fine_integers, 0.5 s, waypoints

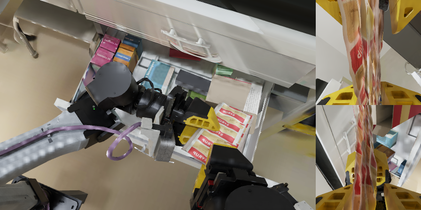R 215 -125 392, 69 31 -66, -69 1 -72, 30. L 268 -115 349, -7 -100 6, -67 0 -74, 19. Camera 145 -63 806, 28 11 -95, 36 -93 0
21535,-12501,39176,-17441,15385,-4416,2992,26835,-11457,34879,5969,-17304,17902,1861

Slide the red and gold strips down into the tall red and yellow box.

21662,-12373,39602,-17398,15090,-4509,1697,26841,-11458,34880,5973,-17304,17905,1244
